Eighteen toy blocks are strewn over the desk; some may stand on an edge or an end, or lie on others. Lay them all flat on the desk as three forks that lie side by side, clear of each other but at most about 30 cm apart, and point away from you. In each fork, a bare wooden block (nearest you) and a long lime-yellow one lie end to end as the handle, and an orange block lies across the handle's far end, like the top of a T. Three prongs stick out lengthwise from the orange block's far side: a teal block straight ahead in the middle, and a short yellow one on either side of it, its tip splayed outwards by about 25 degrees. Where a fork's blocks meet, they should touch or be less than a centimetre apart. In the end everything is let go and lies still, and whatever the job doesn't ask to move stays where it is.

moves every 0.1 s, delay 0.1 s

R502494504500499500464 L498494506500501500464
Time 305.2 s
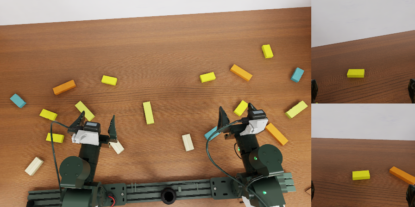C571 R562655300486510599599504514094 L454655295511508599599510488093

R503487508499499500464 L497487511500502500464
R512491526490495497483 L488495533491506502484
R519489542484490495500 L481496551485512504500
R532493547475485492500 L474501554477518506500
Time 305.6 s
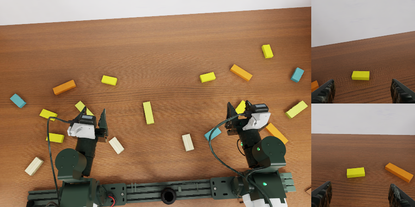C571 R567656306490520597599504510058 L448654301509514599599509490058

R535496543472478491500 L475503546475525507500
R540488520475474488500 L477492521480528510500
R543483502478472486500 L477485503484530513500
R542480476481471481500 L474483507487530517500
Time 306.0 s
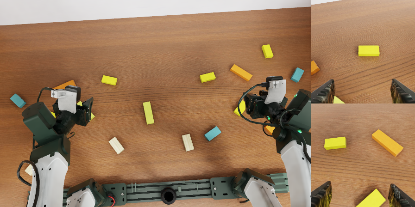C571 R583664314480564574598511516058 L436663311523554581596499474058

R543483462482471477500 L468485523489530521500
R540489452482471474500 L464489536489530523500
R540494450480472472500 L461494539487529524500
R543498461476473471500 L456496540486527527500
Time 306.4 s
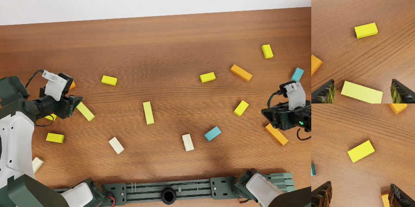C571 R593662297474586544593510535058 L428662315535575556586498449058

R549501473474475470500 L453499540485526528500
R552507485475479471500 L454501540484525529500
R550511488476483474500 L453503541484524529500
R535517490481487481500 L455509537486522527500
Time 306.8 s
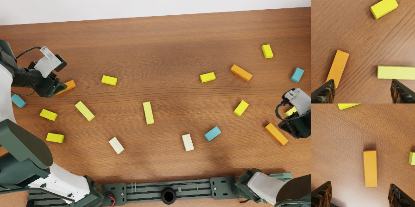C571 R606664288491598515584500554058 L414662327527592530571502430058

R522521490485491488500 L458514534487520525500
R513520495492495494500 L470522521490515519500
R505522495495498499500 L481528512493511513500
R502520497498499501500 L490526505496506505500
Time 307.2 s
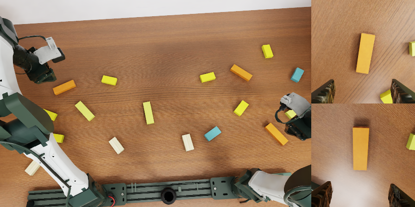C571 R613670286502600501580498561058 L403667336510599512557504418058

R501517498499500502500 L494522504498503500500
R500512499 L498523502498501497500
R500508499 L500525501497501495500
R500505499 L502520501498501496500
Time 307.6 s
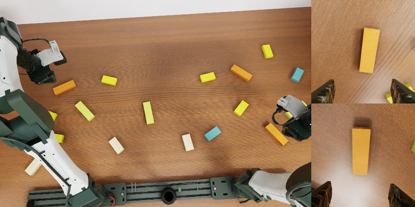C571 R613674286502600500579499561058 L401671337508599510555504417058

R500504500 L501514502499501497500
R500504500 L501509502500501497500
R500504500 L501507502
R500503500 L501507502
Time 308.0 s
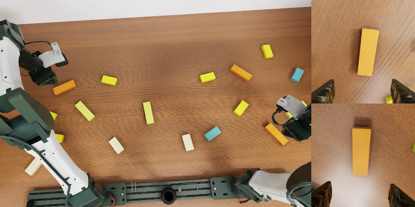C571 R613675286501600500579499561058 L401674337509599508555502416058

R500503500 L501507502
R500503499 L501507502
R500503500 L501507502
R499503500 L500507502
R499502500 L499506501
R499502500 L499503501
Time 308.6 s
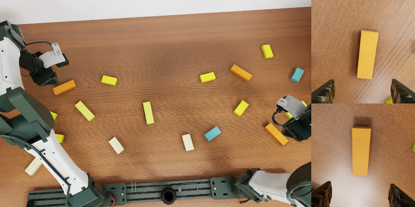C571 R613675286501600499579499561058 L401675337511599508554501416058

R500502500
R500502500
R499502500
R499502500
R499502500
R499502500
R499502500
R500502500
R500502501
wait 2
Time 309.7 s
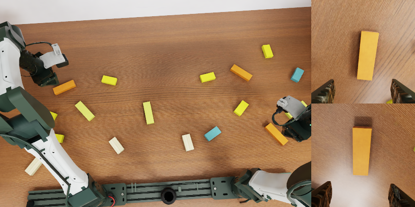C571 R613675285501600499579500561058 L401676337511599508554501416058

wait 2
R500502499499500500500 L500488503502498502500
R501504497498500499500 L500477505503496504500
R502517494498500498500 L501477503502483503500
R502529492497500497500 L502481500500470503500
R501535490496500499500 L502485497499456502500
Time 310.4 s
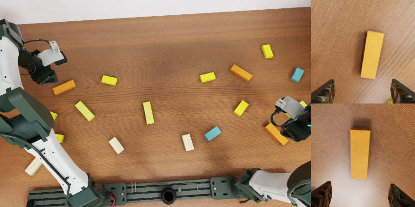C571 R613679286502600500579499561058 L400674338510599511561503420058

R501535491495500499500 L504485495499447503500
R501528495497501500500 L505483496499441503500
R500523497499501501500 L505481496499438503500
R501519498 L503484498499437503500
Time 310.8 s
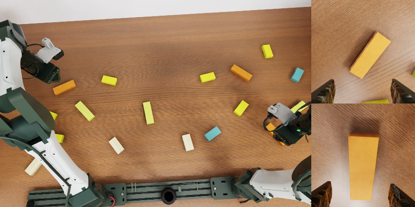C571 R613690284501600498579500561058 L400675338504599510591500458058

R500517498500502502500 L501487499499436504500
R499515498 L502487499500435504500
R499513499 L502487499500435504500
R499508499 L502487498500435504500
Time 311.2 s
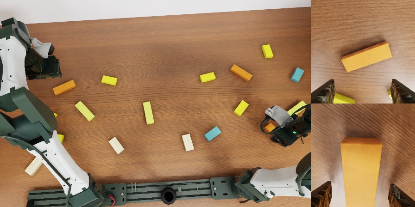C571 R613696284500600498580501560058 L401674338498600507598501518058

R499504499 L500487499501435504500
R499504499 L500490500501435503500
R499504499 L501495499501436502500
R499504499 L502499500501436501500
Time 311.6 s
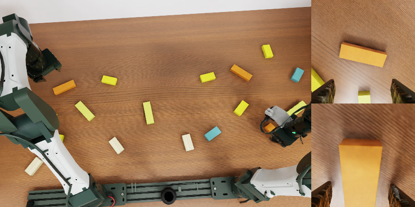C571 R613696284500600498580501560058 L400672338495600505570500572058

R499504499 L504501500501436500500
R499504499 L503512498500435500500
R499504499 L501522495500435500500
R499504499 L502527493500440499500
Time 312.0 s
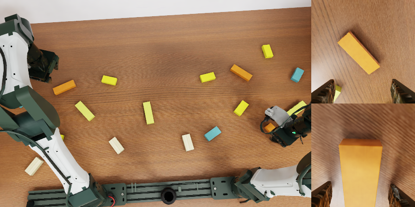C571 R613696284500600498580501560058 L400674337495600502515499599058

R499504499 L503528493501444499500
R499504499 L504532493500459499500
R499504499 L504537492498471499500
R499504499 L504533492497483498500
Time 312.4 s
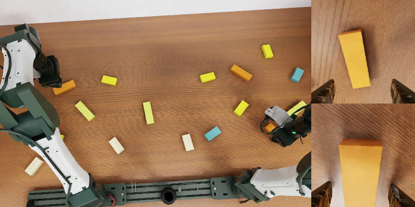C571 R613696284500600498580501560058 L401685337496600502467497594058

R499504499 L503529493496489497500
R499504499 L503526493496493497500
R499504499 L501523493497495497500
R499504499 L501520492497496498500
